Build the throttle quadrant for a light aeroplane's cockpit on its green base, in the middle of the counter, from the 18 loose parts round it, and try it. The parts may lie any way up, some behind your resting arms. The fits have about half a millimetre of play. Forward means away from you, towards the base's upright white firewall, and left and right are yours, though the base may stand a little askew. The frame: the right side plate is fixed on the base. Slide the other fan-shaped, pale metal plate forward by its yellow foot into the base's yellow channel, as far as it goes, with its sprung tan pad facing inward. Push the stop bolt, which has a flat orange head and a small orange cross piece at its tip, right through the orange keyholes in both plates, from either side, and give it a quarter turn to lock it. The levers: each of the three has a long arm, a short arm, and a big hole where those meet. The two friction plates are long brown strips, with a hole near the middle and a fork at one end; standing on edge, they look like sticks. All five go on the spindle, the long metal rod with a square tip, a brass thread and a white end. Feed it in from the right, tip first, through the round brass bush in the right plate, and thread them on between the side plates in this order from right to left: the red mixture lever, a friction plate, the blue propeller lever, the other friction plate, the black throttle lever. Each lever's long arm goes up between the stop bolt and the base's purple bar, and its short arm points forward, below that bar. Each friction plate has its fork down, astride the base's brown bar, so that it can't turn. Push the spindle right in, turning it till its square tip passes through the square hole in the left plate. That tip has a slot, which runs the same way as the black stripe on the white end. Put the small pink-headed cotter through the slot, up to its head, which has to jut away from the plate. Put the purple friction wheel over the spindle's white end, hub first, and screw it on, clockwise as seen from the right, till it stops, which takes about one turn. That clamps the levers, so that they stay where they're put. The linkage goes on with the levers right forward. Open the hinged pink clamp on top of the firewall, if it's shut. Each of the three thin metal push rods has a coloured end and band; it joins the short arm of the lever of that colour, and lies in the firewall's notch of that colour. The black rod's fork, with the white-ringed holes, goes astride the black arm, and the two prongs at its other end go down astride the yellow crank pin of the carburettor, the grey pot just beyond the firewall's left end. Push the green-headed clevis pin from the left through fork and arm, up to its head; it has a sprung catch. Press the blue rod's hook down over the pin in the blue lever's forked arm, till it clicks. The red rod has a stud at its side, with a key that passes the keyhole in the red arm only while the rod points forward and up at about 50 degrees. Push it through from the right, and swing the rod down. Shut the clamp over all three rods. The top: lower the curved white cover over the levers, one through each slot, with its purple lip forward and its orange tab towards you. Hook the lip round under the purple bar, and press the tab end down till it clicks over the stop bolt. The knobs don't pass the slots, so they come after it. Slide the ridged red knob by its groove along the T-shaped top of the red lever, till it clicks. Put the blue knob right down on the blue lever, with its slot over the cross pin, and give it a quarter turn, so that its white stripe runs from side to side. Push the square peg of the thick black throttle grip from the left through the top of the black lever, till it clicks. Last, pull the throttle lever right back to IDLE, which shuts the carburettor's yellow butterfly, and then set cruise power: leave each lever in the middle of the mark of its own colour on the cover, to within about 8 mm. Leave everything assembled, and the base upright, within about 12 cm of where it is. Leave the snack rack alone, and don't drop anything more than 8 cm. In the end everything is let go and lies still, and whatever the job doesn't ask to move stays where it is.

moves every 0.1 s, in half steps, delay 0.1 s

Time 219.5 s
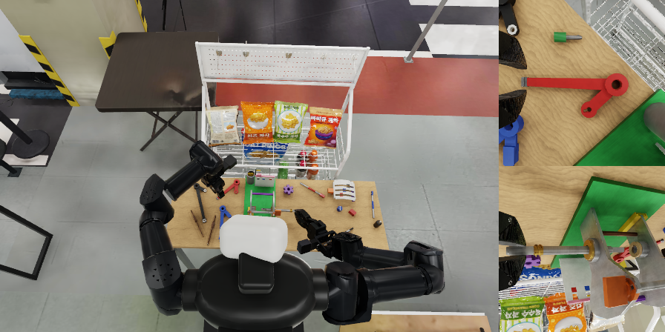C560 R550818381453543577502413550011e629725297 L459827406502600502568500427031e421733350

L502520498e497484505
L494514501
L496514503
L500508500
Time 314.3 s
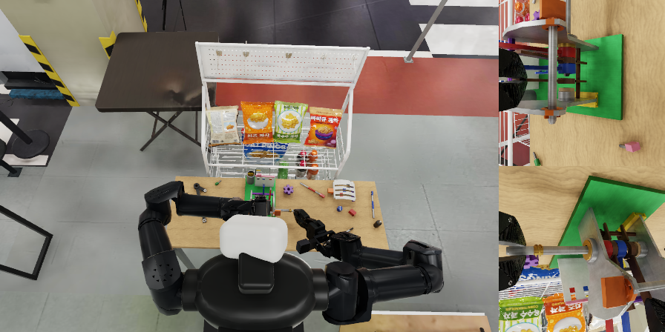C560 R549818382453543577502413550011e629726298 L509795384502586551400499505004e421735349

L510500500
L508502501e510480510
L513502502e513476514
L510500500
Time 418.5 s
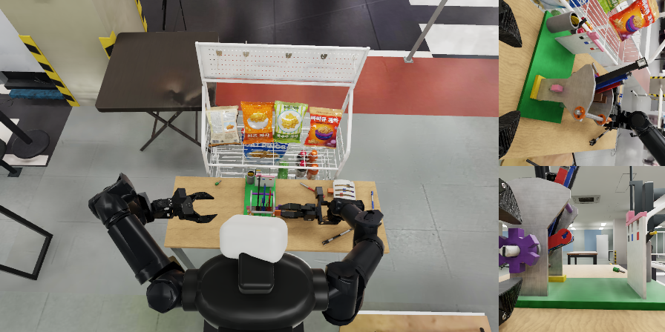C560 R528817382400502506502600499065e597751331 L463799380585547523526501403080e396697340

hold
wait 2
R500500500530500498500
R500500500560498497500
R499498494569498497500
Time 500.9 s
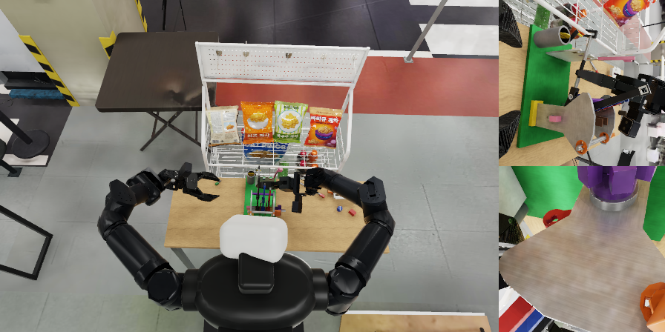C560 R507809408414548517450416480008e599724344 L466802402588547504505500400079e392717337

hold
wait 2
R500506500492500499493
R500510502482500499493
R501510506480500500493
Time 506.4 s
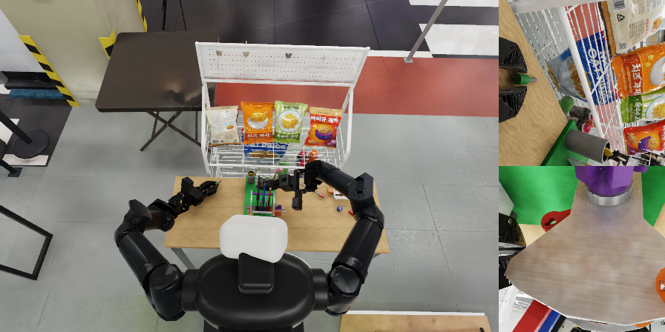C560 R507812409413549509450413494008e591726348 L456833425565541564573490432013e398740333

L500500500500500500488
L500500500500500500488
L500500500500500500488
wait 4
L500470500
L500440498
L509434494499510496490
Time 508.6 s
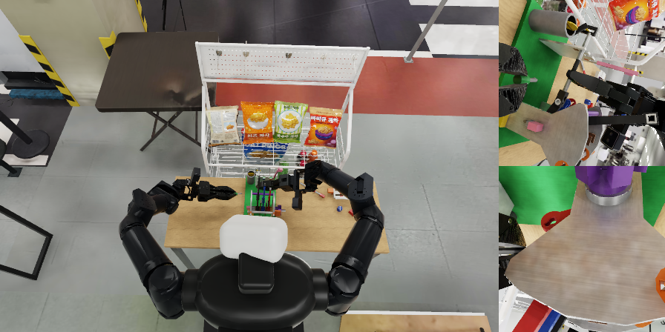C560 R507812409413549509450413494008e591726348 L483813401596529502509476403013e404736340

L524496487499512496490
L529496482497514496490
L536494483497514496490
L517498491500508498490
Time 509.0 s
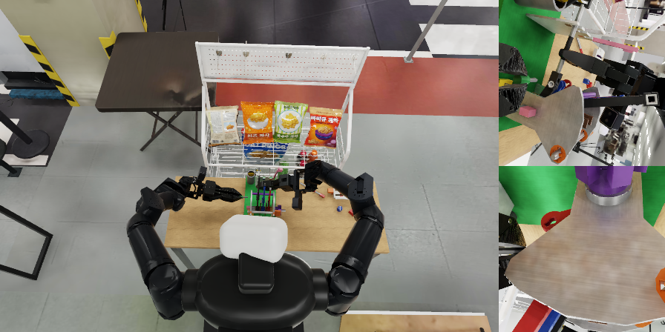C560 R507812409413549509450413494008e591726348 L490812396596526489496474403013e409739342

L514500497
L518500497
L522500496
L518498499
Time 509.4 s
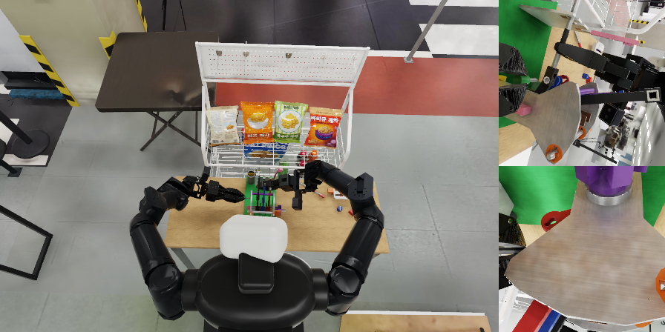C560 R507812409413549509450413494008e591726348 L492812396596526488495474403013e411740343

L514498499
L514498499
L516498499
L512498500
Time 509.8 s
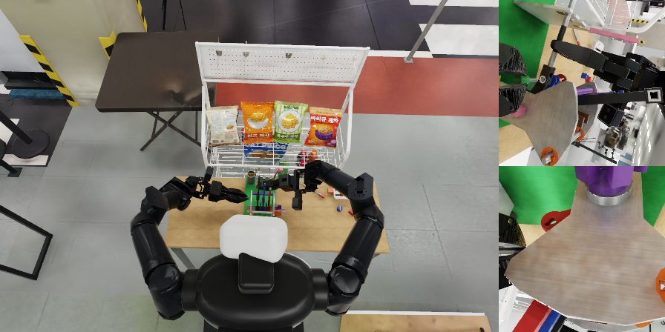C560 R507812409413549509450413494008e591726348 L495812396596526488495474403013e412740343

L506498501
hold
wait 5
L500500502
L501500506
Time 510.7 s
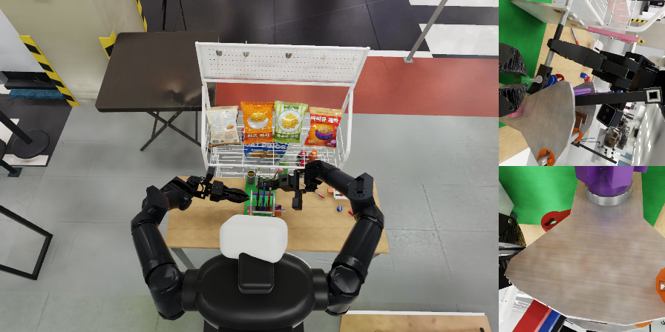C560 R507812409413549509450413494008e591726348 L496812396596525488495475403013e412740344

hold
hold
hold
hold
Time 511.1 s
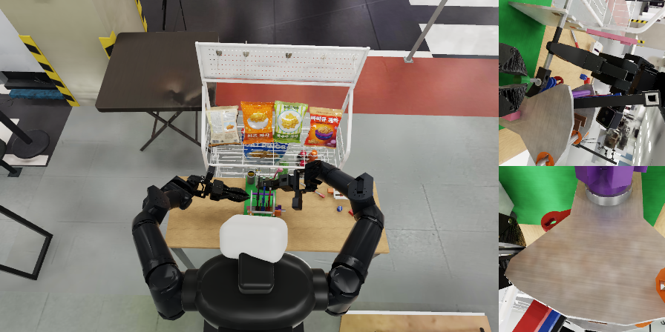C560 R507812409413549509450413494008e591726348 L496812397596525488495475403013e413740344

L499500496
L499500496
hold
hold
hold
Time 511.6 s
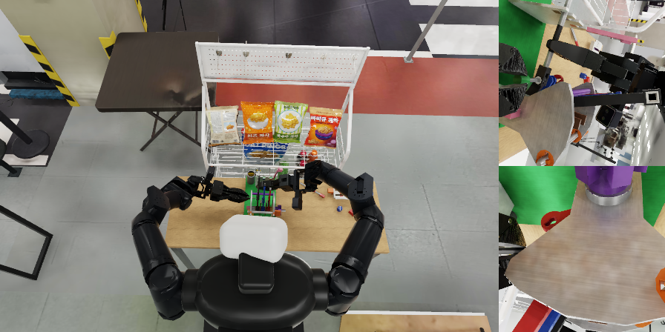C560 R507812409413549509450413494008e591726348 L496812396596525488495474404013e413740344

hold
L504500499
L510500500
L510500498
L512500498500498498490
L514500499
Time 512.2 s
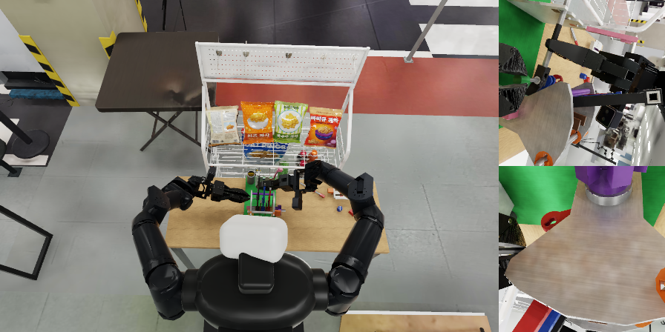C560 R507812409413549509450413494008e591726348 L498812396596525489495475403013e413740344

L510500498
L512500500
L516500499500498498490
L514500499
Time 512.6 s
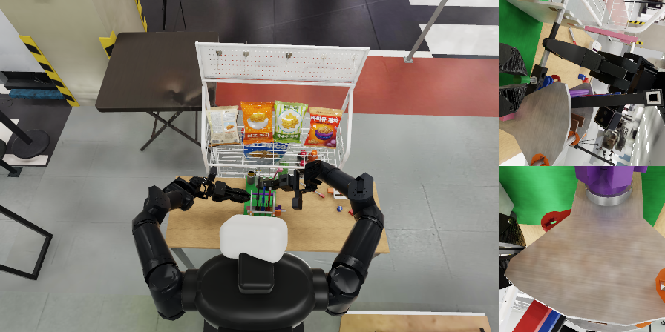C560 R507812409413549509450413494008e591726348 L500812396596525489496475403013e413740344

L506500499
hold
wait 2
L502500502500500500514
L500500502500500500505
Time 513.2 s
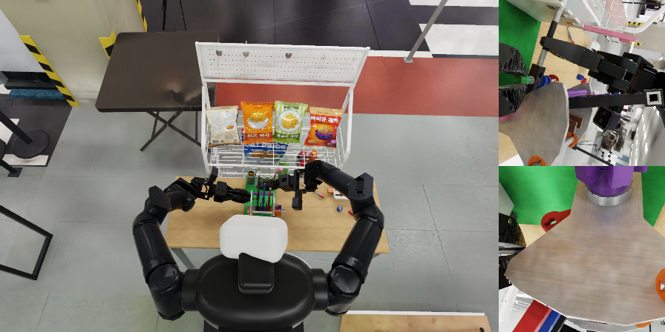C560 R507812409413549509450413494008e591726348 L501812396597524490496475403013e413740344

hold
hold
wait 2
L495500497
L489500496
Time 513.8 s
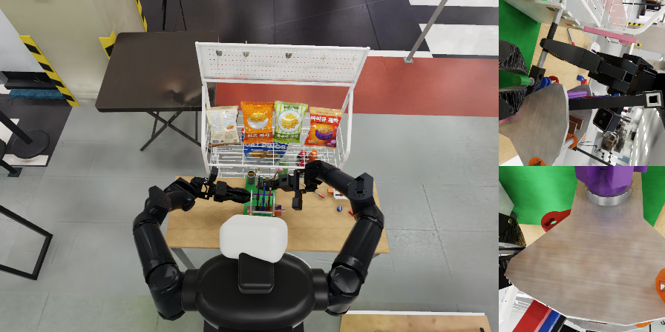C560 R507812409413549509450413494008e591726348 L501812396597524490496475403018e413740344

L485500497
L484500499
L484500499
L484502499
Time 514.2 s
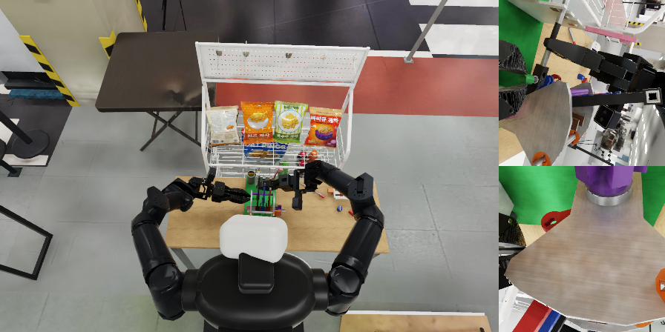C560 R507812409413549509450413494008e591726348 L498812396597524490496474403018e412740343

L490502500
L494502501500498500482
L498500502500498500482
L498500502500500500489
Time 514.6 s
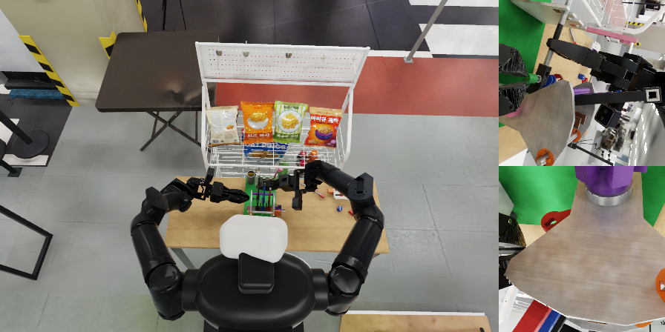C560 R507812409413549509450413494008e591726348 L497812395597524490496474403006e412740343

hold
hold
hold
hold
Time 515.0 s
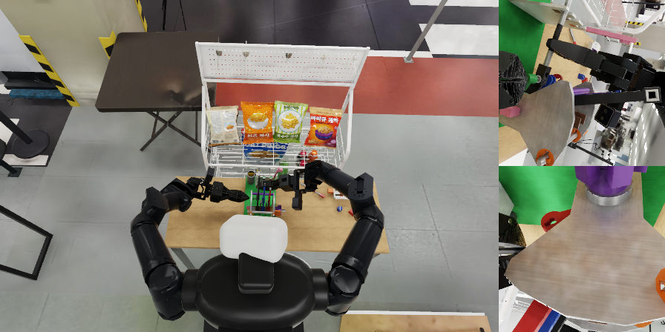C560 R507812409413549509450413494008e591726348 L497812396597524490496474403000e412740343

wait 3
L504500499
L508500499
L512500498
L514500499
L514500499
L514498499
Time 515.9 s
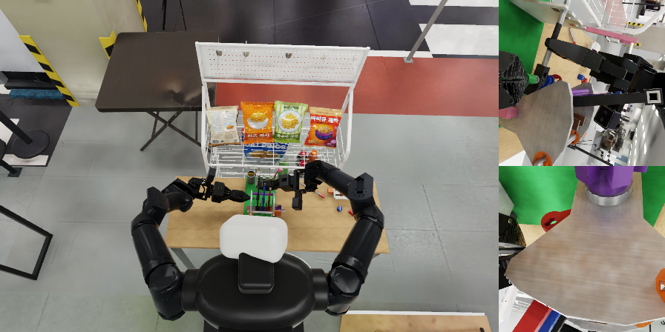C560 R507812409413549509450413494008e591726348 L499812395597524490496474403000e412740343

L514498497
L514498499
L508498501
L508498501
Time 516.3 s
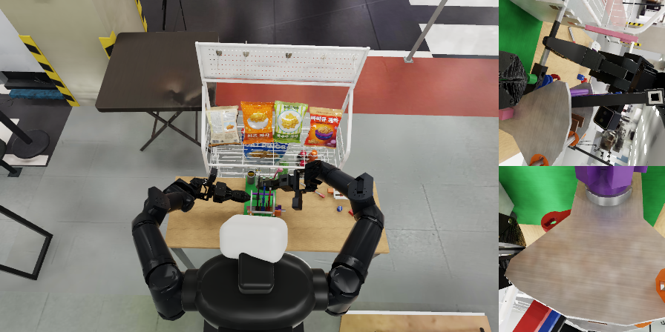C560 R507812409413549509450413494008e591726348 L500813395597524490497474403000e413740343

L508498501
L508496499
L508496499
L508496499
L508496499
L508496499
R500500500500500500514 L483496505
R500500500500500500510 L457496510
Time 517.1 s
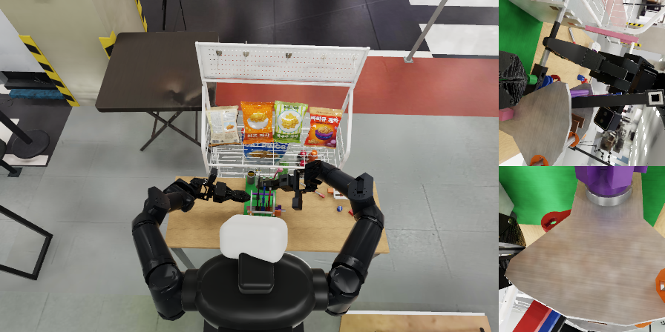C560 R507812409413549509450413494009e591726348 L500812395597524490496474403000e412740343

R522486498500500500508 L436496518505498505514
R546472494 L432492517507496507508
R560472495498506500500 L434480516514496512529
R555478492496510501500 L435476512517496515524
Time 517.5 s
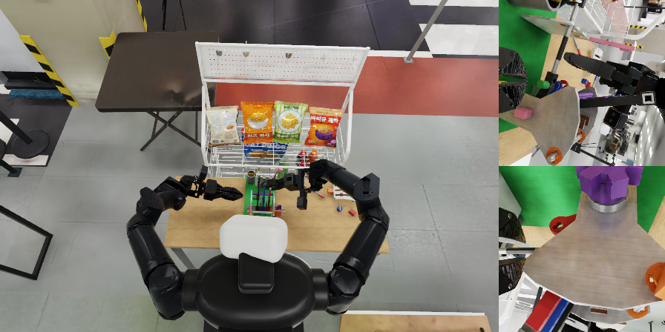C560 R513809408413549510450413494017e595724346 L488811398596528492499478403009e408738342

R531490492496506501500 L461478509512500510519
R532494496494514501500 L463478507512500510532
R546496496488526502500 L449474507517498515527
R540500495492518501500 L455478510514496512520
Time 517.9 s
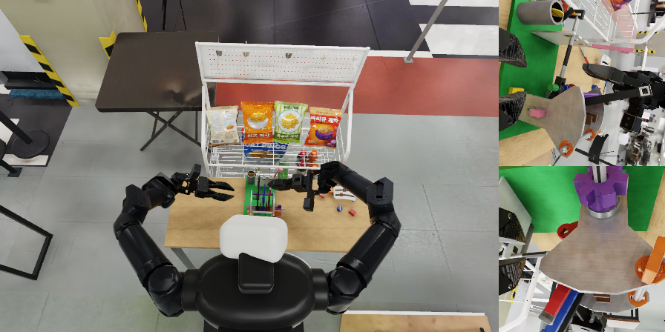C560 R522806408415549518451413504017e604722341 L478807400593537497502488401041e399730340

R531500490492518503500 L459478508514498512533
R546498496489528504500 L446476506517498517528
R541504492492518501500 L455476512512496512520
R533502490492518503500 L489488504505500503509
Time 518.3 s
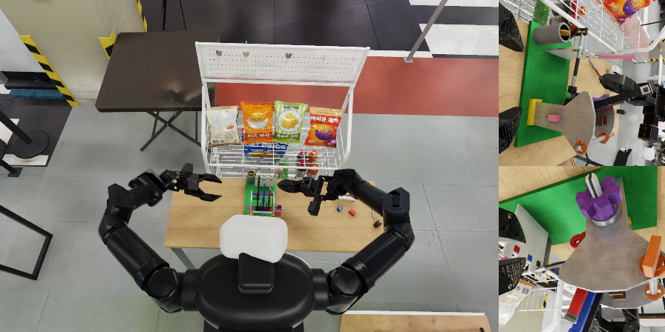C560 R532806408418549529454413517017e613721332 L467802402589546504505499400075e391721336

R550500495489530504500
R566504492486534503500
R557502489487532505500
R555502490485532505500
